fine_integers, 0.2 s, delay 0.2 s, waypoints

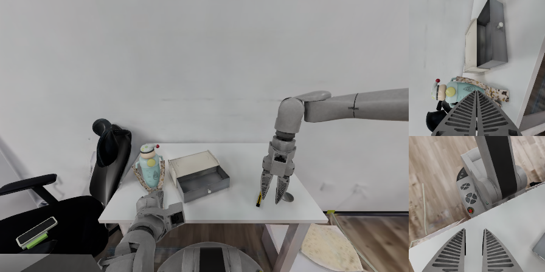R 202 -223 94, -12 6 -99, 45 89 0, 38. L 202 188 118, 91 10 -40, -38 -18 -91, 0. Base. Camera -243 25 585, 89 0 -46, -1 -100 -1
20155,-22322,9443,-7014,-29242,-407,3776,20165,18817,11814,-16825,13136,-10048,0,0,0,0

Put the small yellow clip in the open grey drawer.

20160,-22359,9429,-7068,-29188,-483,3796,20157,18815,11826,-16844,13121,-10079,0,2039,-100,-16
